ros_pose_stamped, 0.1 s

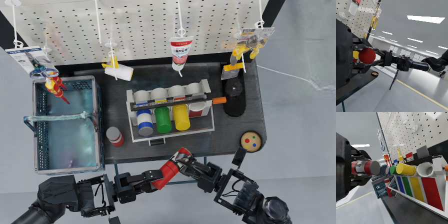R 445 -32 240, 51 86 -6, -27 9 -96, 44. L 396 28 258, 23 -97 -7, -36 -2 -93, 44. Camera 280 4 1603, 22 -1 -97, -4 -100 0
right_pose: {position: {x: 0.4452, y: -0.0323, z: 0.2400}, orientation: {x: -0.670, y: 0.288, z: -0.088, w: 0.679}}
right_gripper: {position: 0.0438}
left_pose: {position: {x: 0.3962, y: 0.0284, z: 0.2585}, orientation: {x: 0.213, y: -0.699, z: 0.681, w: 0.045}}
left_gripper: {position: 0.0438}

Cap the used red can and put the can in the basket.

right_pose: {position: {x: 0.4431, y: -0.0291, z: 0.2398}, orientation: {x: -0.670, y: 0.286, z: -0.084, w: 0.680}}
right_gripper: {position: 0.0000}
left_pose: {position: {x: 0.3922, y: 0.0334, z: 0.2583}, orientation: {x: 0.216, y: -0.698, z: 0.681, w: 0.045}}
left_gripper: {position: 0.0000}
